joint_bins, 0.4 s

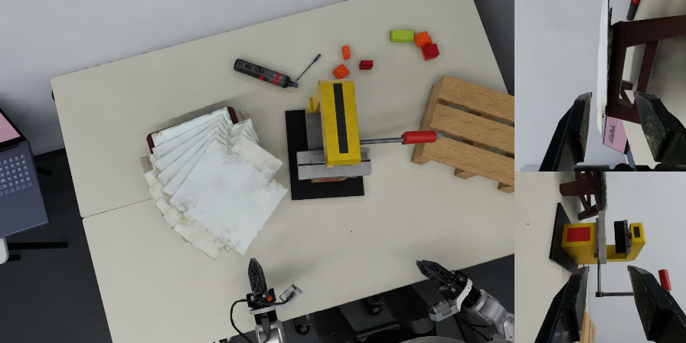R joints 29 -19 -16 -45 -47 -39 20, 201 -90 158, 78 63 -5, 7 -2 100, 35. L joints 16 50 14 -25 33 4 -3, 303 279 157, 100 -4 -5, -6 -9 -99, 39. Camera 350 260 1261, 14 -4 -99, -26 -97 0

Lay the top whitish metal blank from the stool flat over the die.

127 145 127 127 109 112 119 107 126 127 125 132 141 127 139 121
